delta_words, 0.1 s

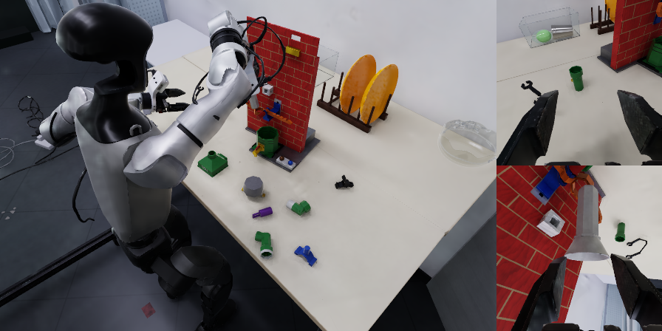R -2 452 759, 15 83 53, -95 27 -15, 43. L -193 564 832, 85 26 46, 43 14 -89, 59. Camera 683, 0 72 70, 100 0 0

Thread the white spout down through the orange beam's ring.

R right 12 down 5 away 11 tipright 1 close 42 L right 0 open 1
